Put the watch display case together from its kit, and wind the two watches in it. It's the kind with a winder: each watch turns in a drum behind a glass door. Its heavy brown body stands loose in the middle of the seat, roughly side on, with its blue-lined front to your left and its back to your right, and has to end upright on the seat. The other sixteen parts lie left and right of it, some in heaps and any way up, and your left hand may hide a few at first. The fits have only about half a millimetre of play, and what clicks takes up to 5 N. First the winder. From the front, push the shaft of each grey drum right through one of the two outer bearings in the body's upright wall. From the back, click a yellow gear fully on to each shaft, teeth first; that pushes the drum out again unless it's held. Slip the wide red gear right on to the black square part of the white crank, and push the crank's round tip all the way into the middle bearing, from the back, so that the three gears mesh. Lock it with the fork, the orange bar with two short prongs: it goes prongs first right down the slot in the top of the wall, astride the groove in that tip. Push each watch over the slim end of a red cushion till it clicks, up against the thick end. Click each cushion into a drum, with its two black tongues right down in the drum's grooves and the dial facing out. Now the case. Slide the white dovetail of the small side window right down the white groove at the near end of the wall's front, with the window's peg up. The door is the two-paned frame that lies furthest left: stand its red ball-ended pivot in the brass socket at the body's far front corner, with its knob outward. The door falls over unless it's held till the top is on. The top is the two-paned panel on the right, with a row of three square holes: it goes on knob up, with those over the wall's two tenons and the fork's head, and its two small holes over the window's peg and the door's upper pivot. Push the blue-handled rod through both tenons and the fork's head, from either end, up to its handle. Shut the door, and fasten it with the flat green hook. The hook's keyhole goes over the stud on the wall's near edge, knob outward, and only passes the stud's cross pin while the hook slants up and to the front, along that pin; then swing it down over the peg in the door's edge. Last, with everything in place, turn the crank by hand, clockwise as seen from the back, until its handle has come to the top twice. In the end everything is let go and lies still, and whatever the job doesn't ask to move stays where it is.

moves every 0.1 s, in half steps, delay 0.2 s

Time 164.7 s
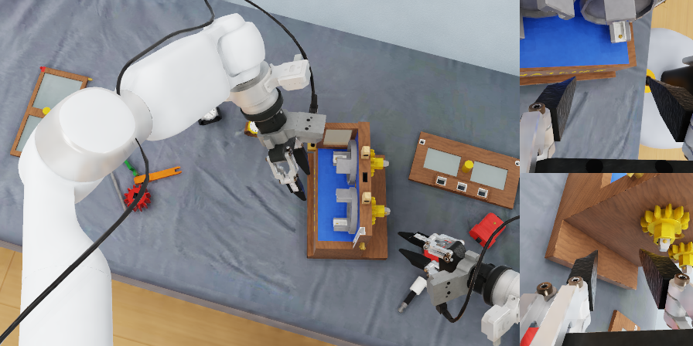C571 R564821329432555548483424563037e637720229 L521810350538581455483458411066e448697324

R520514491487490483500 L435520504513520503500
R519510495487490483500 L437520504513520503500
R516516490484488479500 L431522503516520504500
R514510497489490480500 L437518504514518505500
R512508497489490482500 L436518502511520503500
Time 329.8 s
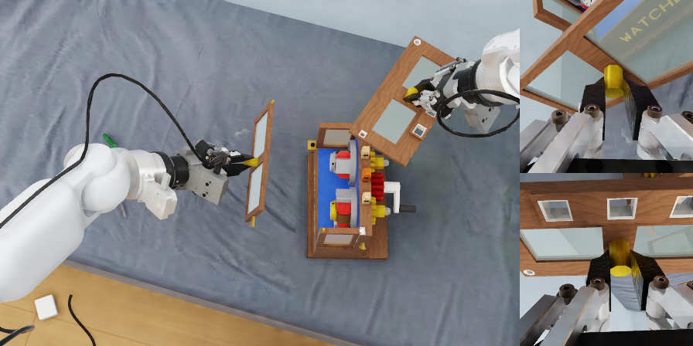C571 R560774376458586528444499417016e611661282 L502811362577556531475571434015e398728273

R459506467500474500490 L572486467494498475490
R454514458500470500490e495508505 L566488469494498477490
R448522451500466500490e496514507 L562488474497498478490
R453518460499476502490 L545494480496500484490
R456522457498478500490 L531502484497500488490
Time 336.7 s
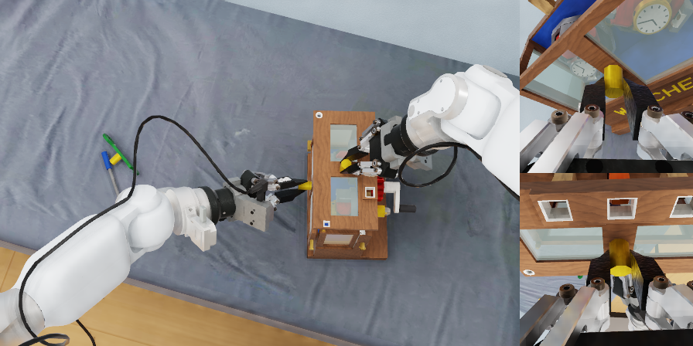C571 R536792352449586502497501400016e609675286 L524815354588536532496571430015e410740271

R498506500 Le496492509
R498508500 Le496492509
R498510500
R498512500
R498514500e502522500
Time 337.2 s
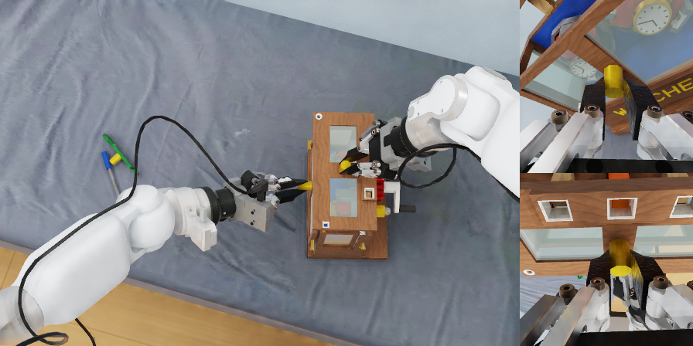C571 R536793352449586502497501400016e609677286 L524815354588536532496571430015e409740272

R500510500e503518497
R500504500
hold
hold
hold
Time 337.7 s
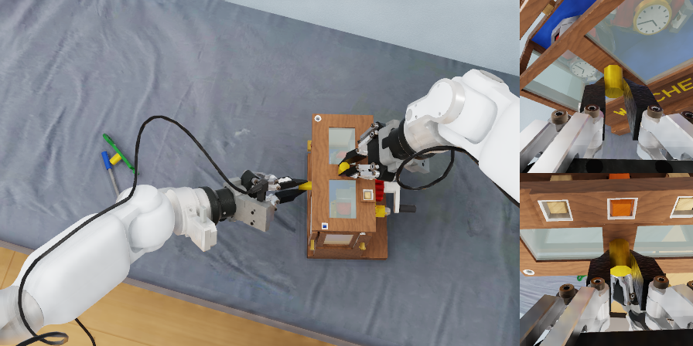C571 R536795352449586502497501400016e609679285 L524815354588536532496571430015e409740272

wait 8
L499500502
L500500500498500499490
hold
hold
hold
hold
R500508500 L498500500
R500516500498498500490 L496500499
R500514498
R500514500
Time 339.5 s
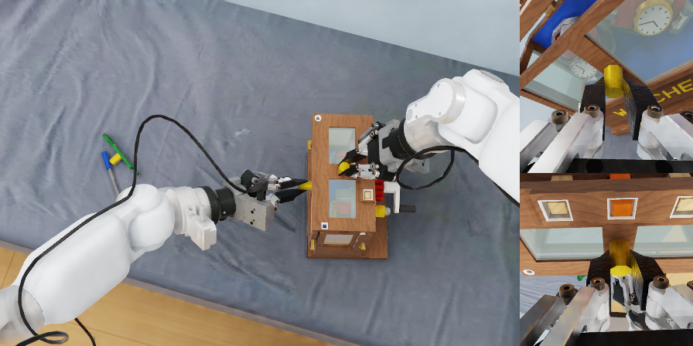C571 R536796352449586502497500400016e609680285 L524815354588536531496571429015e410740273

R500516500
R500514500
R500510500
R500512500
R500514500e503520497
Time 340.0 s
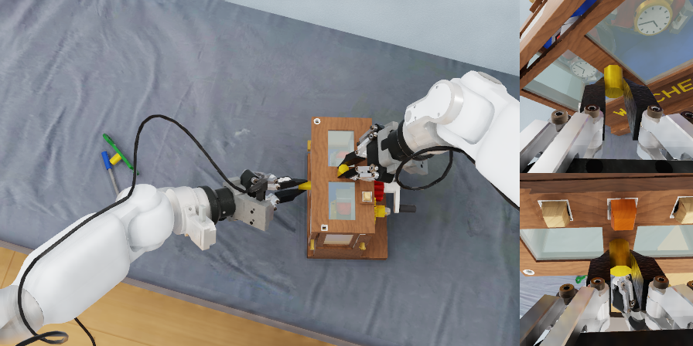C571 R535798352449586501498500400016e608682286 L524815354588536531496570429015e409739273

R500516498e503522497
R500508500
R500508500
R502508500
R502508500
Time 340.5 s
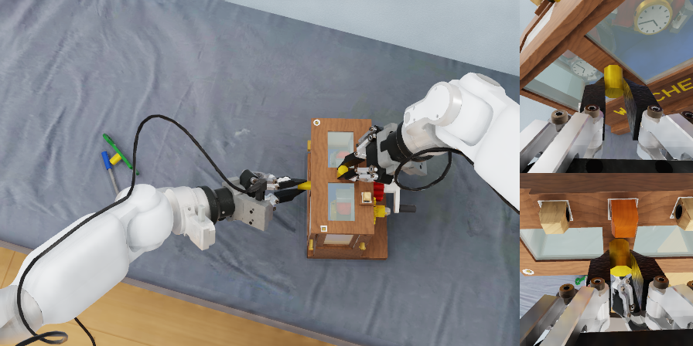C571 R535800352449586501498500400016e608684286 L524815354588536531496570429015e409739272

R500508500
R500508500
R502508500
R502508500
R500508500
R500508500
R502508500
R502508500
R502508500
R500504500500500500514 L500500500500500500514
R500500500500500500510 L500500500500500500510
R500500500500500500508 L502500500500500500508
hold
R508484498 L486492495
R518466498 L468484489
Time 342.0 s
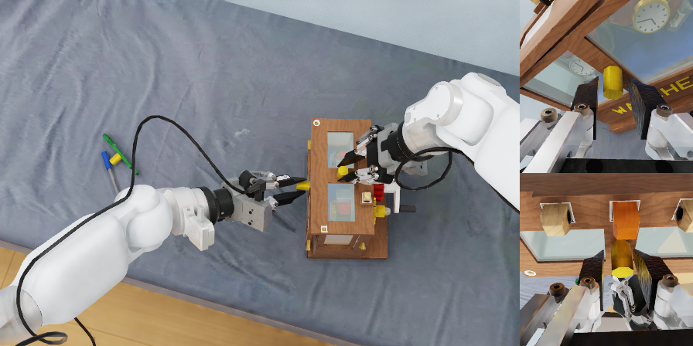C571 R536800353449586501498500400025e608684285 L524815354588536531496570429024e408739272

R523460500 L450486490501500504500
R521462501 L447488493501502506500
R510478498 L443500504502506514500
R504492499 L440510515501510520500
R497500497 L437512526502512524495
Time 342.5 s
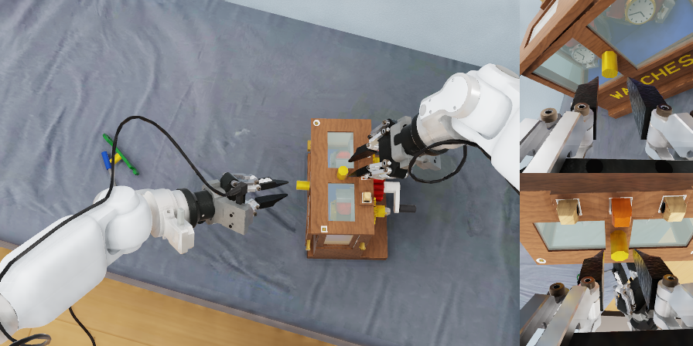C571 R540793353449586501498500400025e611680284 L514814351587539530492570429024e403734271

R499502496 L431514528503512526495
R499502496e503512497 L442512523503510522500
R497502497e503512497 L444512523503510522500
R497502497 L438516522500512525500
L442512525502510522500
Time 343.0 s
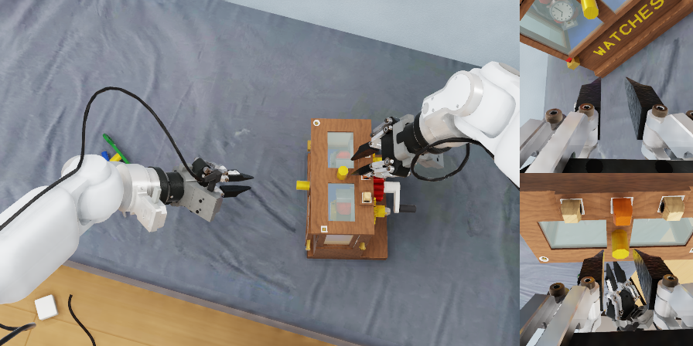C571 R540792353448586501498500400025e612680283 L498818356579558521469567432020e398727276

L443512527503510522500
L437516520502512524500
L442512523502510522500
L442512525502510522500
L438516524502512524500
